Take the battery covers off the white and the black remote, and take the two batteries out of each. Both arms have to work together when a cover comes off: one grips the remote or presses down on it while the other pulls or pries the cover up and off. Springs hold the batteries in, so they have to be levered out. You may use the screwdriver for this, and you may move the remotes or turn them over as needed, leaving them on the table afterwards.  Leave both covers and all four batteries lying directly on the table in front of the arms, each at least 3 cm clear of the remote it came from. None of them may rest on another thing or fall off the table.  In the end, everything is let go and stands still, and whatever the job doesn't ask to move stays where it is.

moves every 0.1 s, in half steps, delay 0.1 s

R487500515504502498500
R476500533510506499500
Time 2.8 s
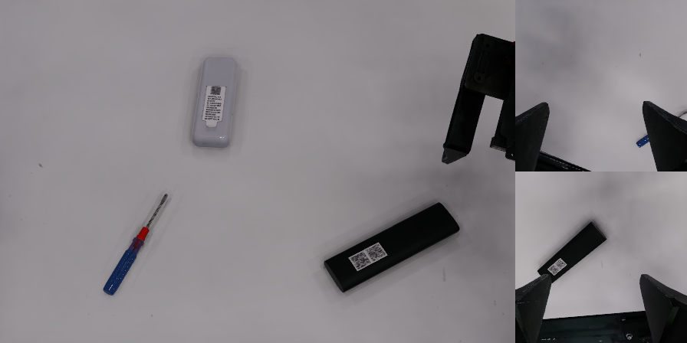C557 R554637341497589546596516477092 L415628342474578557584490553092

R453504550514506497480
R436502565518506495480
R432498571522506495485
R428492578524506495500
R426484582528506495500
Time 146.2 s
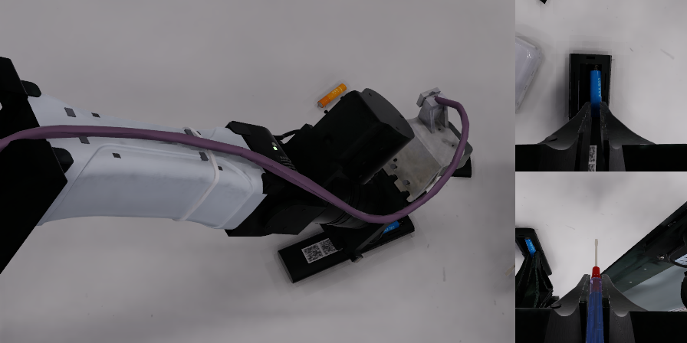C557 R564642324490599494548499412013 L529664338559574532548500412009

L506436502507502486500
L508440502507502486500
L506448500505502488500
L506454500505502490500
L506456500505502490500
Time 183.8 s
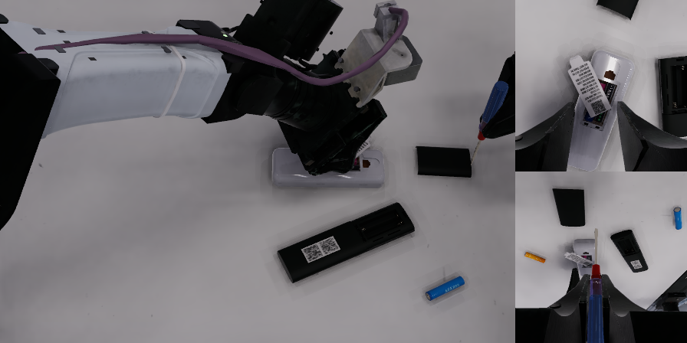C557 R556641355486599498498498400013 L522659362565571526539497408043

L512468539513436489500
L512468535513440491500
L516466533513444489500
L518466529511458489500
L521468525511470489500
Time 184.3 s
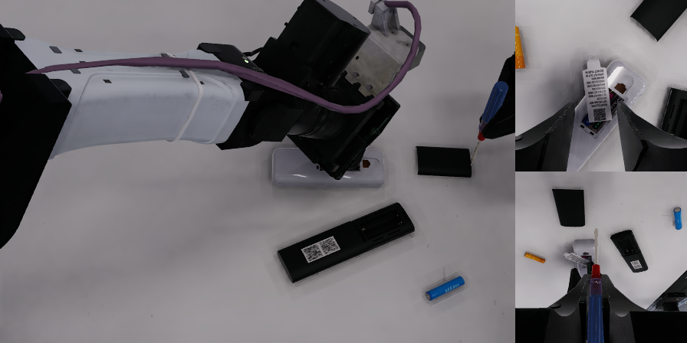C557 R556641355486599498498498400013 L523660363553572545565500424043

L519468525511482489500
L519468525511488489500
L521468523511492489500
L521468523511494489500
L521468521511496489500
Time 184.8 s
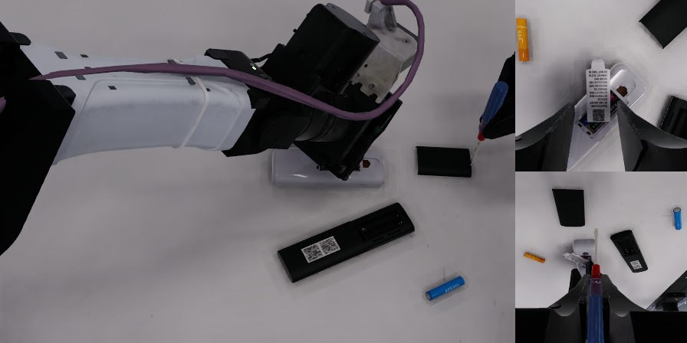C557 R556641355486599498499498400013 L522660364550572548569500428043

L523468521511496489500
L521470519509496490500
L517474515506498492500
L513480511504498494500
L508490506
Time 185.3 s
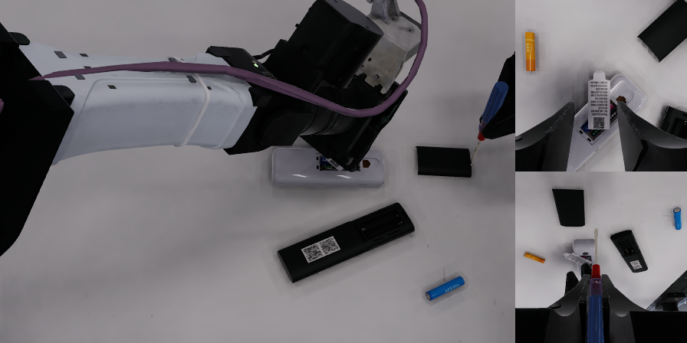C557 R556641355486599498499498400013 L525656366552567552571500429043

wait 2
L498504498
L498504498
L498504498
L498504498
L498504498
L498506498
L496506498
L496506498
L496506498
L496506498
L496506498
L498506498
L498506498
L498504498
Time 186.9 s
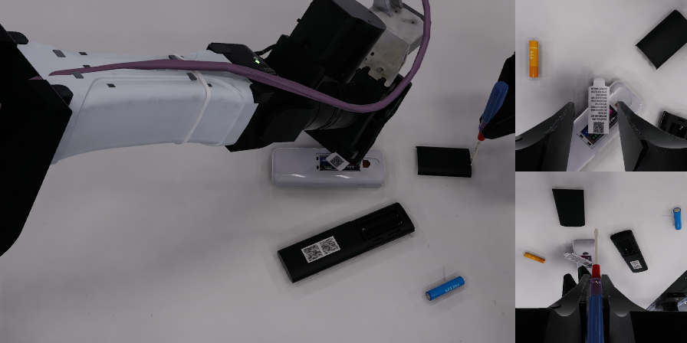C557 R556641355486599498499498400013 L525656367553567553571500430043

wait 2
L502504500502502498500
L504502502
L508506504504502496494
L510510507504502496494
L512516509504502494494
L514520509504502496500
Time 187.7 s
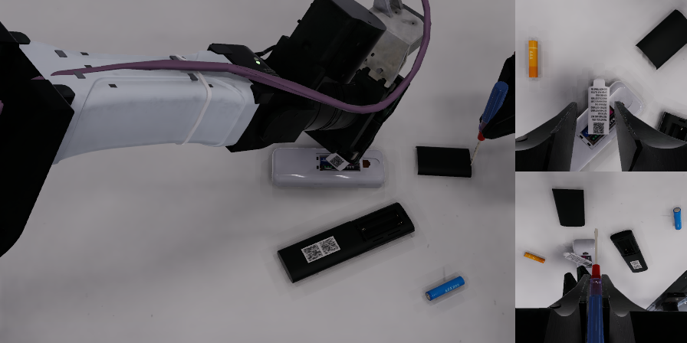C557 R556641355486599498499498400013 L526656367553567553571500430037

L512520507504502496500
L510520507504504496500
L510516505504504496500
L506516502
L504518500502502498500
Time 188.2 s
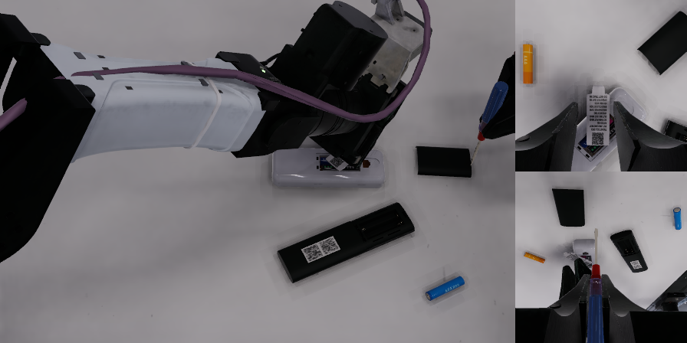C557 R556641355486599498499498400013 L527659368553566553571499430036

L500520498
L498524496500502502500
L498526496
L496528496
L496526496500502502500
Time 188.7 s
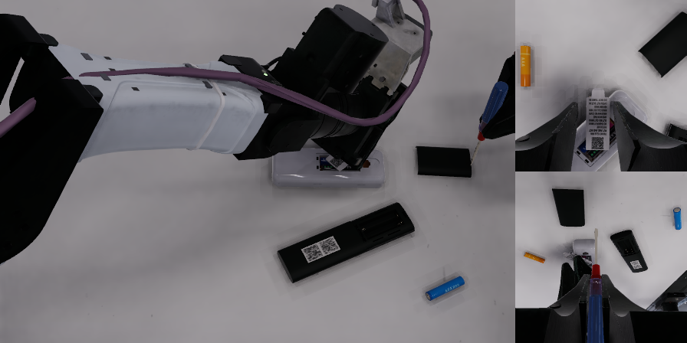C557 R556641355486599498499498400013 L527661368553566553571499430036

L498522496
L498520496
L498518496
L496518496
L496518494500502502494
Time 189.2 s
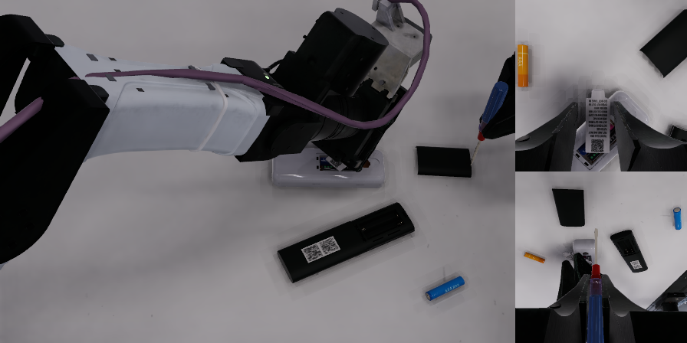C557 R556641355486599498499498400013 L527662368553566553571499430036

L496518494500502502494
L496518494500502502487
L494518494498502504487
L492518494498502506487
L490518495496502506487
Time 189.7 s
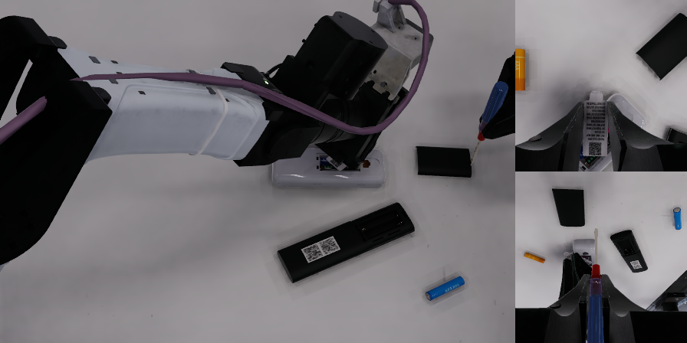C557 R556641355486599498499498400013 L528662368555564553570499429024

L488516495496500506494
L490516495496500506494
L490514493496500506494
L492510494498500504504
L492502496
L492492496500500502500
L494480498500500500500
L494468500502500498500
L496462500
L496458500504500496500
L496458498
L496458498
L496458498
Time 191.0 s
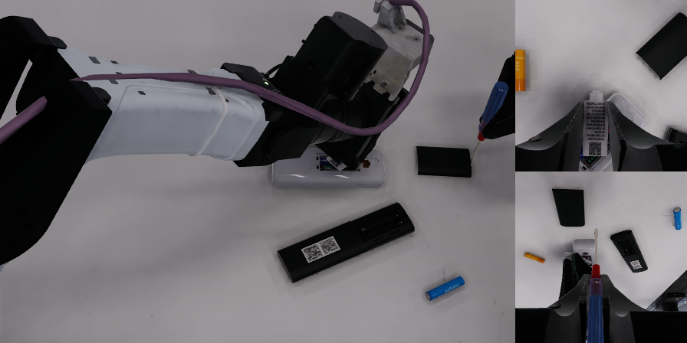C557 R556641355486599498499498400013 L528662368555564553570500428024

L496458500
L498458500
L498460502
L504460504504500494500
L510462509506500492500
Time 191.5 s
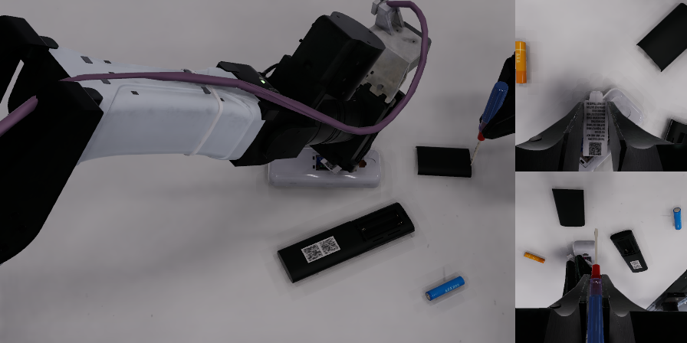C557 R556641355486599498499498400013 L527661367554566552570500428024

L512468509507500490500
L512478509504500492500
L510486509502500494500
L510490507502500494500
L512490507
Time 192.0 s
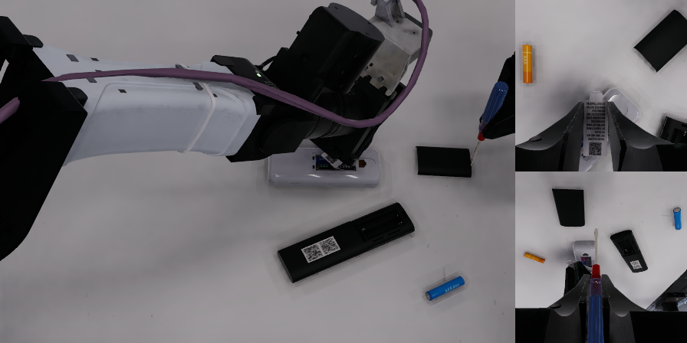C557 R556641355486599498499498400013 L527658367555564553570500428024

L512490505
L510492505
L508492504
L506496504
L504498502
L504498502
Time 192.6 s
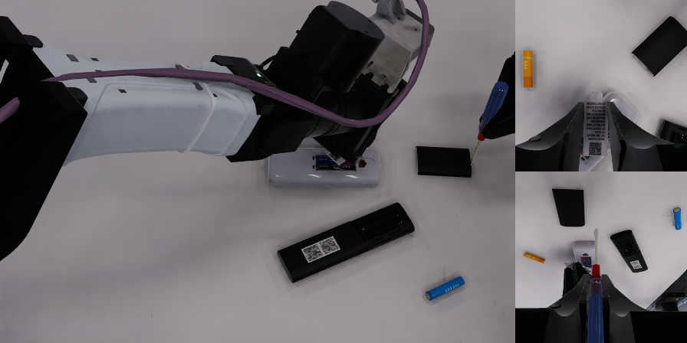C557 R556641355486599498499498400013 L528657367556563554569500428024

hold
hold
hold
hold
L500504500
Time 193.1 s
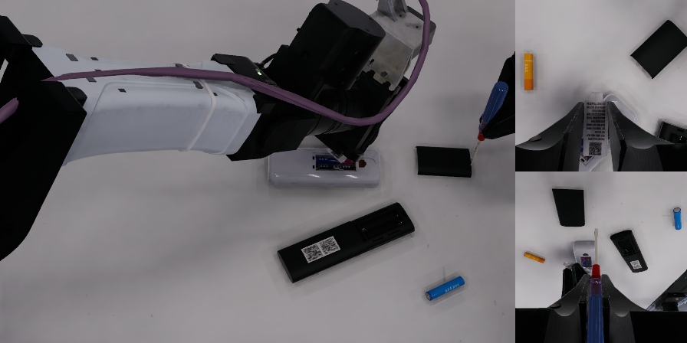C557 R556641355486599498499498400013 L528656368557562554569499428024

L498504498
L498506498
L492506504500508502500
L484506507500516502500
L461506524500526502500
L434508543502530502500
L434510541502528502500
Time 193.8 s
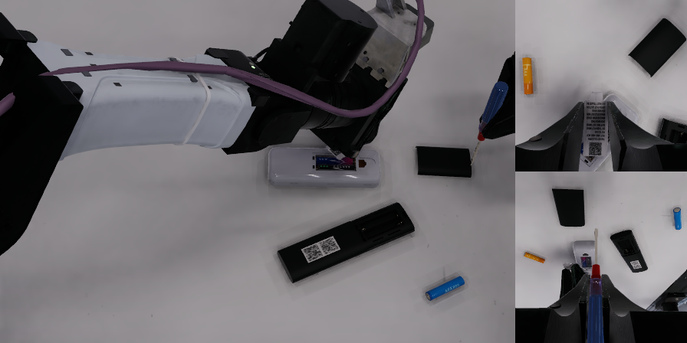C557 R556641355486599498499498400013 L526656371561562549564497423024

L428512536502528504500
L433512526502530504500
L435512523500530504500
L426516530500528504500
L420520536500524506500
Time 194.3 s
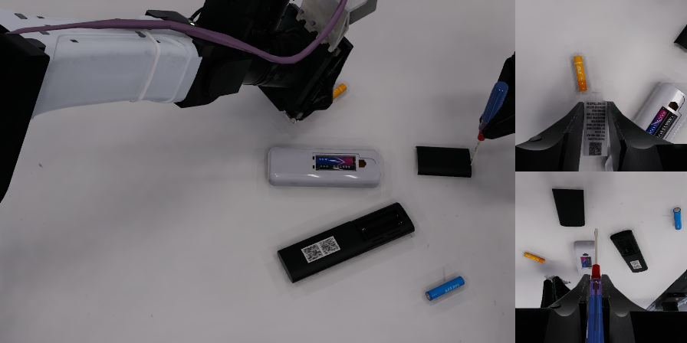C557 R556641355486599498499498400013 L513656382567560543555498417024

L430522530500522506500
L444534527498518506500
L457548524498514504500
L471566511496510506500
L478580499492506506500
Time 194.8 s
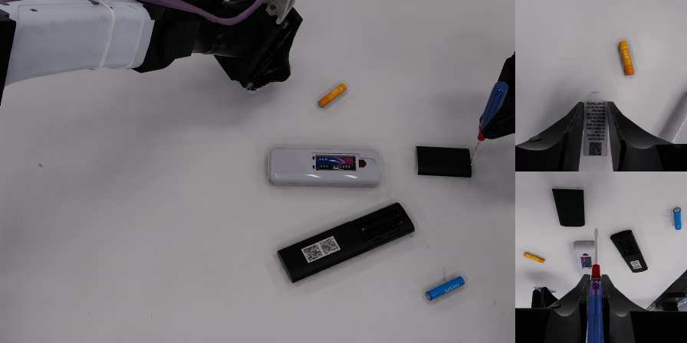C557 R556641355486599498499498400013 L503656390569559541551500414024

L488572493494504506500
L491564489494504504500
L489560485494504504500
L487560481492504506500
L485560479492504506500
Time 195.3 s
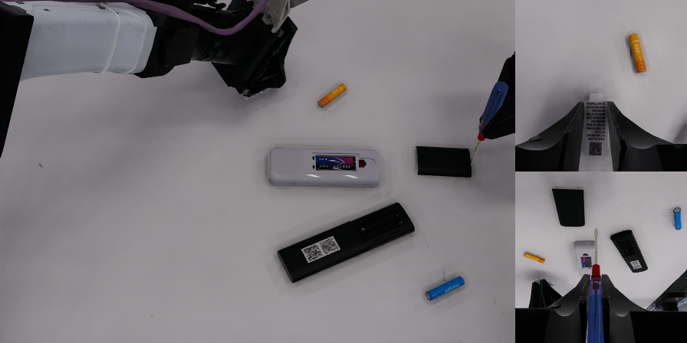C557 R556641355486599498499498400013 L503660391570559541550501414024

L485558479490504507500
L485554479490504507522
L485554479490504507522
L485552479490504505518
L485552479490504505500
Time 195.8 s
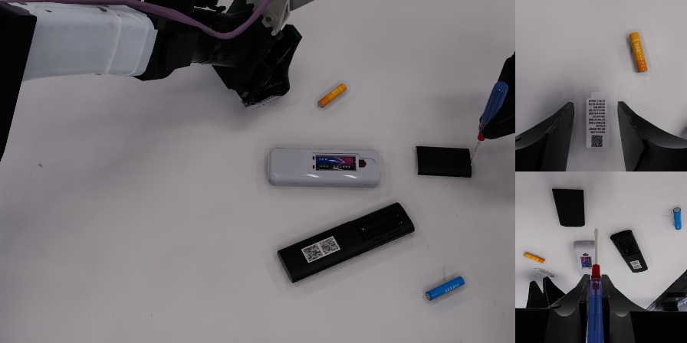C557 R556641355486599498499498400013 L503661391570559541550501414045

L485548479492504506500
L487534485494502506500
L492512496
L494500498
L492498494496500502500
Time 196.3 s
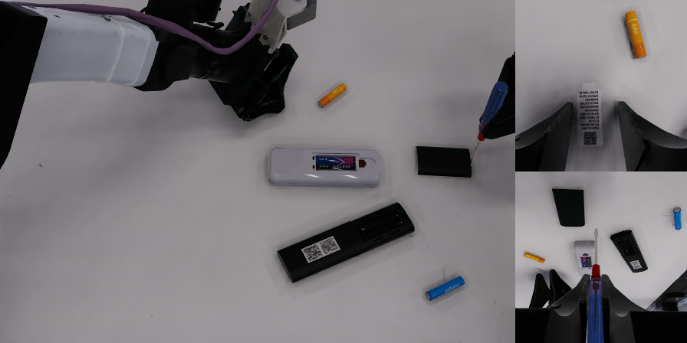C557 R556641355486599498499498400013 L502667389569562538548499413045

L492484494
L492472492494500504500
L494458492494500504500
L494442492494498504500
L498428494496500500527
L502412498500500496527
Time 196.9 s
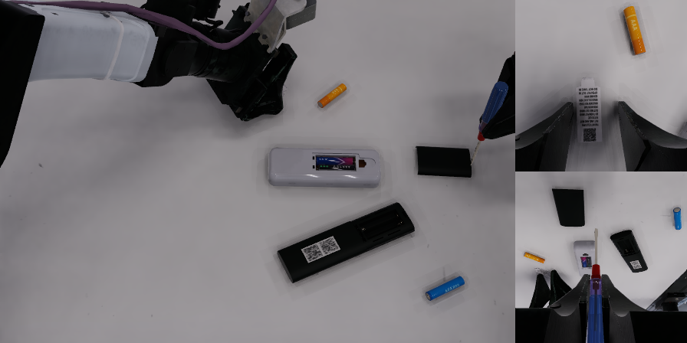C557 R556641355486599498499498400013 L501667387568565535548497412052

L512400495509508488520
L522390493515516479500
L527390473520528469500
L527402453522536463500
L524422433520542461500
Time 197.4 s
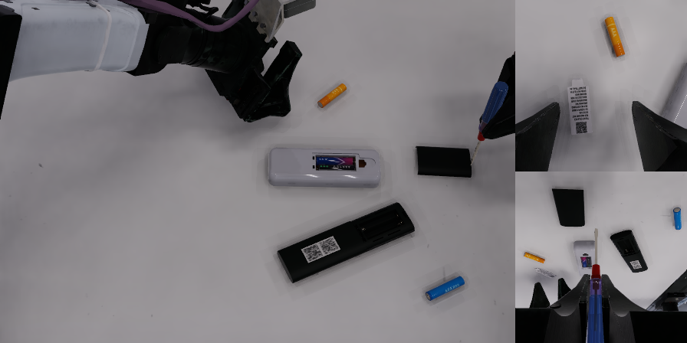C557 R556641355486599498499498400013 L502659383576558529539495408071

L524430427520544459500
L526432427522546457500
L524428427524546455500
L521426451524536465500
L518428457522532467500
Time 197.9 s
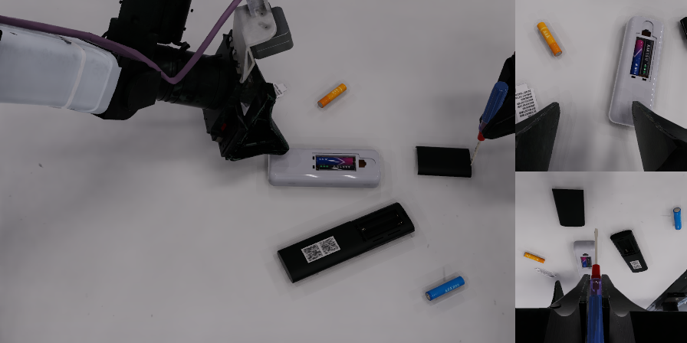C557 R556641355486599498499498400013 L503659368590542511516491402071

L518432463522530469500
L512442461519526473500
L508456464515522477500
L507462474513516483500
L507468482513512485500
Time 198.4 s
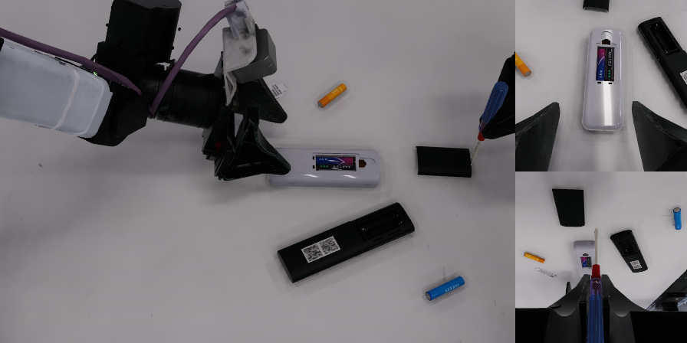C557 R556641355486599498499498400013 L505657362595530500502495400071

L505472488511510489500
L503480490506506492500
L502488494504504496500
L500496496500502498500
L500498496
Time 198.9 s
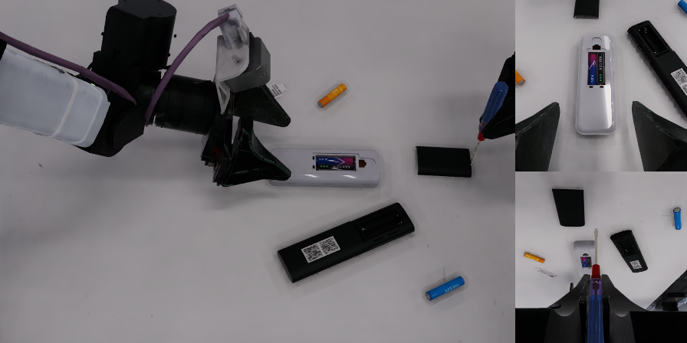C557 R556641355486599498499498400013 L505656361596527498499497400071

L500498496
L500498496
L500498496
hold
hold
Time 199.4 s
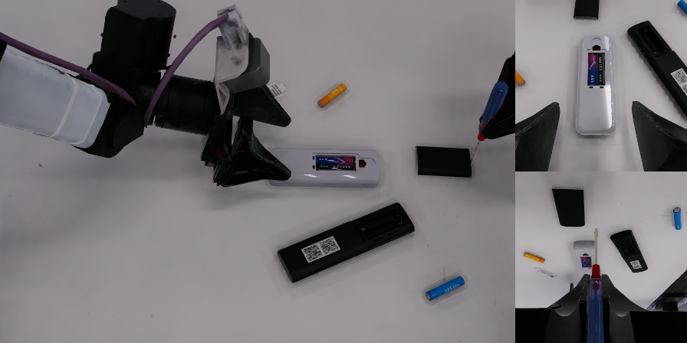C557 R556641355486599498499498400013 L505656361596527498498498400071

hold
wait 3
L500504502502498500500
L502508506504498498500
L504524506
L504536508
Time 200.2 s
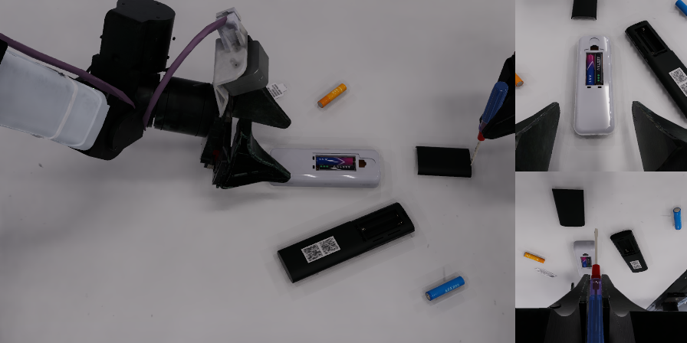C557 R556641355486599498499498400013 L505657360597526498498499400071

L502536506
L502530504
L502520506
L502518506500498500500
L502518504
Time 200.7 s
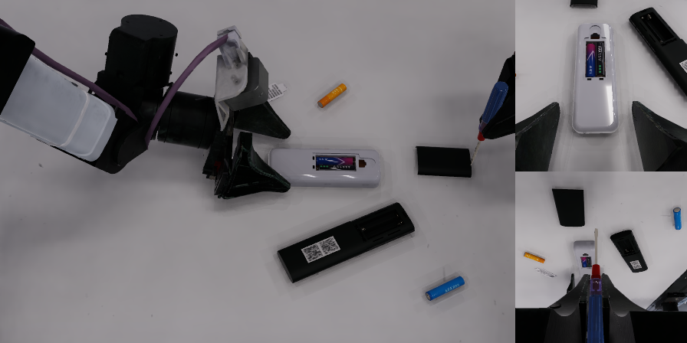C557 R556641355486599498499498400013 L505663361597526498498499400071

L500518502
L500518502
L500516502
L500516500
L500514500496498502500
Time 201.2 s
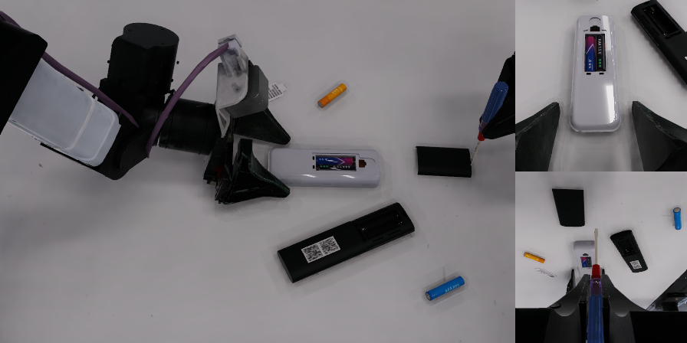C557 R556641355486599498499498400013 L505666360597526498498499400071

L500508502
L500506502
L502504502498498502495
L502504502498498500495
L502504502498498500490
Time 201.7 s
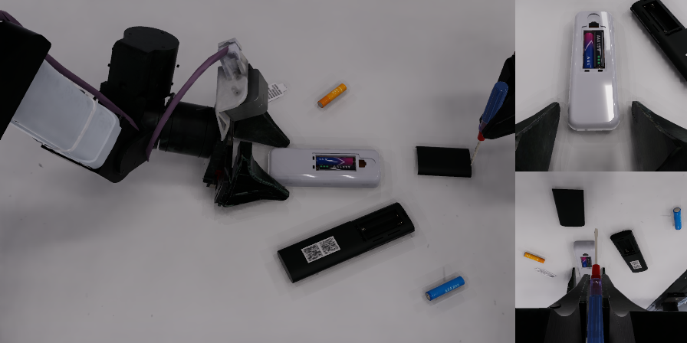C557 R556641355486599498499498400013 L505666360596526498498498400068

L502504502498498502490
L500504502498498502490
L500504502498498502490
L500504502498498502490
L500504502498498502490
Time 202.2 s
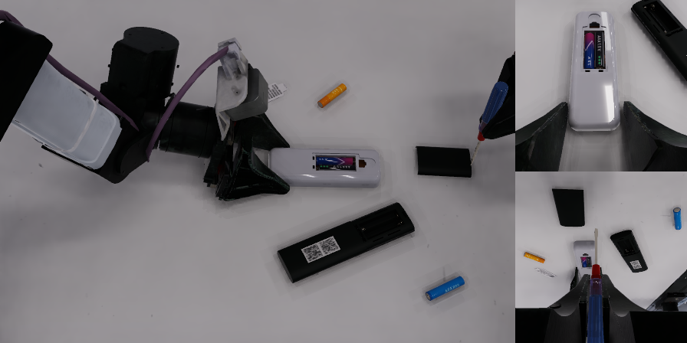C557 R556641355486599498499498400013 L505666360597526498498498400051

L500504502498498502490
L500502502500498502490
L500502502500498502490
L500504502500498502495
L500502502500498502495
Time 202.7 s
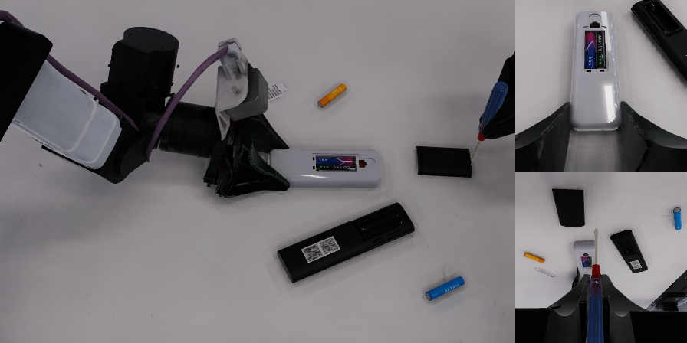C557 R556641355486599498499498400013 L505666360597526498498498400046

L500504502500498506495
L500504502499498510505
L500504502499498510500
L498504500498498508500
L496504502500498506500
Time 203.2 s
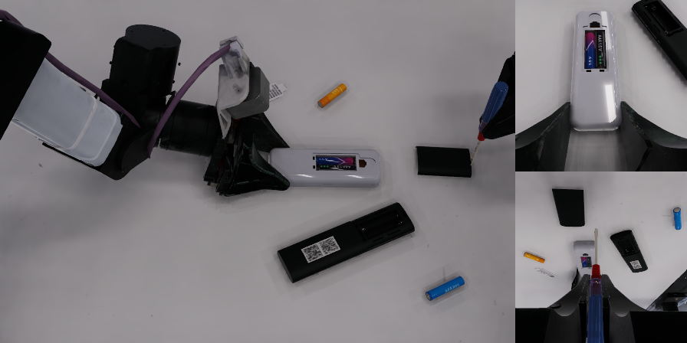C557 R556641355486599498499498400013 L505666361596527497498498400046

L496504502500498506500
L498504500500498506500
L498504500498498506500
L496504500498496504500
L496504500
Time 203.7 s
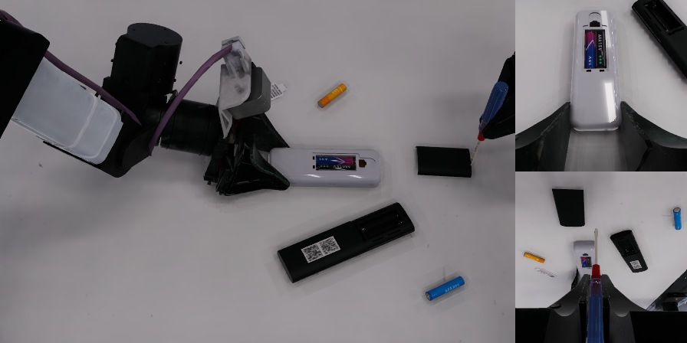C557 R556641355486599498499498400013 L505666361596528497498498400046

L498504500
hold
L498504498
L498504498
L498502498
hold
L498498498
L498494498
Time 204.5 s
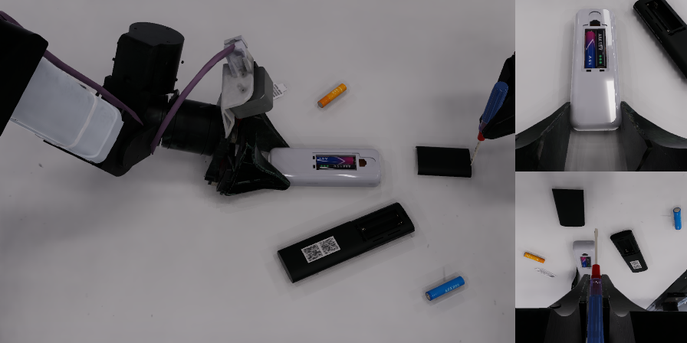C557 R556641355486599498499498400013 L505666361596529498499498400046

L498490502498498500500
L500484504500496500500
R488500503500496498490 L501478510502486498500
R476498505498492496490 L501472516504476496500
R449496511498480494490 L499472514504464492500
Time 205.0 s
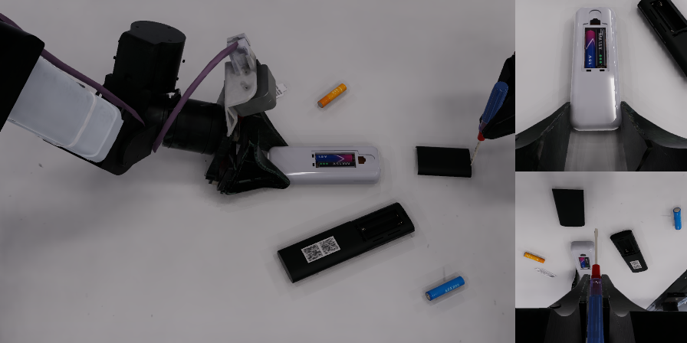C557 R556642355486599498500498400013 L505666361595532503504497400046

R425490520498472492490 L499472512507456490500
R439488521500476492490 L501472512507464488500
R439488521502476492490 L504474506507468488500
R439488519501476490490 L504476502505472490500
R443488519501476490490 L504478494505478490500
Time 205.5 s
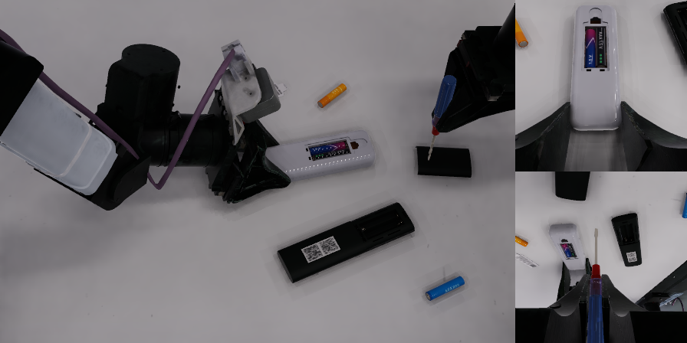C557 R543641358489599494517496402013 L504666362591533525527498404046

R429488520501472490490 L503482488502486492500
R437490517501474490490 L505484482500494492500
R451488515501478490490 L507486480500500492500
R455490514503478490490 L507486482500502492500
R463492510502482492490 L509486484500506492500
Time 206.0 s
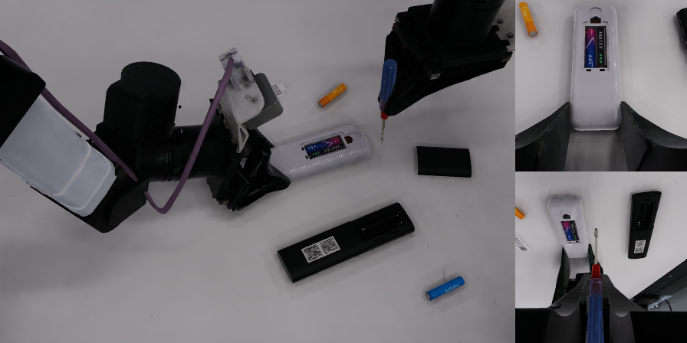C557 R530639361492599493532496405013 L503666361588534533536499407046

R467492510502482492490 L509486484500506492500
R474494509502486492490 L509486484500508492500
R479494509502488494490 L509486484501508490500
R484494507504490494490 L509486484500508492500
R485494509504492496490 L509486486500508492500
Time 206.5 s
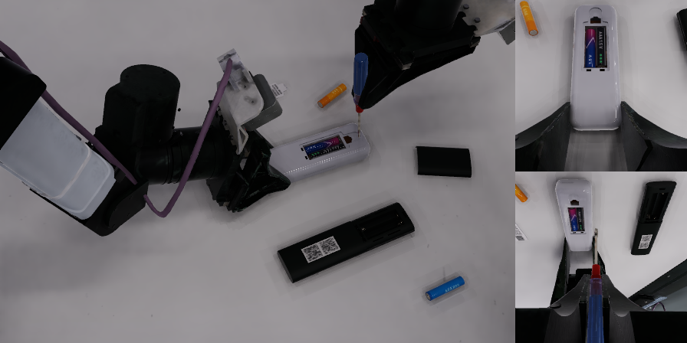C557 R524639363494600493539496408013 L503666361588533534536499407046

R488494507504492496490 L511488491502508492500
R492496506504494496490 L510490493502508494500
R496496504504494496490 L508494496504506494500
R498496502502496496490 L508498502504504496500
R498496502502496496490 L506502506506502496500
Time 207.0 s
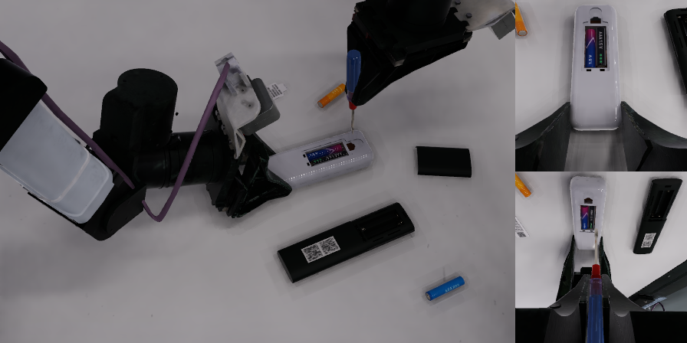C557 R523639364494600493540496408013 L504666358590532530533496406046

R498496502502496496490 L504504508506500498500
R498498502504496496490 L504506508506500498500
L503506510506500498500
L503506510
L503504510
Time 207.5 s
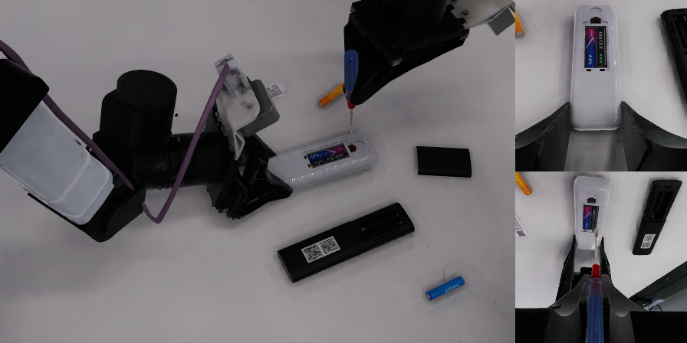C557 R522638364496600494542497409013 L504666358590531530533496406046

L501506510
L501506510
L501504510
L500504508
L500504508
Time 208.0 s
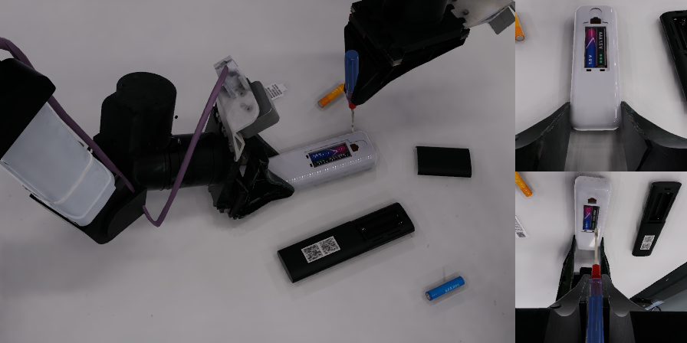C557 R523638364496600495542497409013 L505666358591529530532497405046

L498506506
L498504506
L498504506
L498504506
L498504506
L500504504
